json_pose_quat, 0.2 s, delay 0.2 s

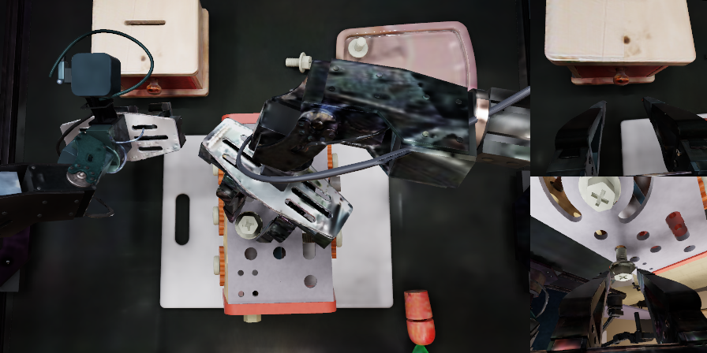R 7 27 205, -39 26 -88, -59 -81 2, 31. L 174 179 78, 64 -11 -76, 1 -99 15, 42. Camera 1 4 698, 12 1 -99, 0 -100 -1
{"right": {"position": [0.007, 0.027, 0.205], "rotation": [0.065, -0.922, 0.305, 0.231], "gripper": 0.031}, "left": {"position": [0.174, 0.179, 0.078], "rotation": [0.068, 0.938, 0.030, 0.338], "gripper": 0.042}}

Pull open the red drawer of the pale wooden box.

{"right": {"position": [0.009, 0.027, 0.200], "rotation": [0.063, -0.922, 0.305, 0.230], "gripper": 0.000}}
